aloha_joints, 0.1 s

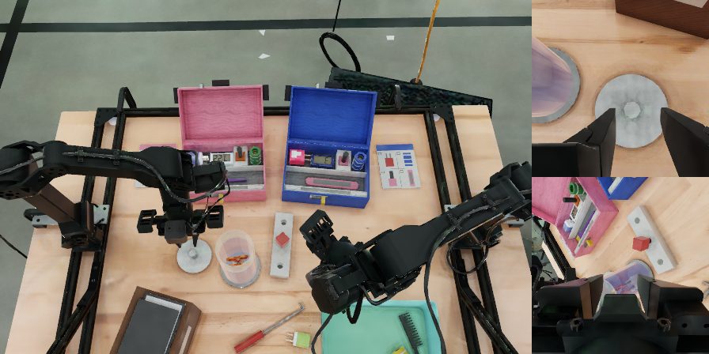R joints 27 101 89 -61 38 -25, -71 -71 207, 47 48 -74, -52 -53 -67, 36. L joints 11 89 58 -61 26 98, -33 201 97, -45 -4 -89, -5 100 -2, 27. Camera -304 13 1033, 42 1 -91, 0 -100 -1
[0.197, 1.561, 1.007, -1.059, 0.460, 1.718, 0.34, 0.477, 1.764, 1.554, -1.061, 0.669, -0.433, 0.45]

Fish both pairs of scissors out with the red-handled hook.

[0.013, 1.466, 1.208, -1.271, 0.247, 1.689, 0.35, 0.475, 1.715, 1.533, -1.065, 0.624, -0.418, 0.46]
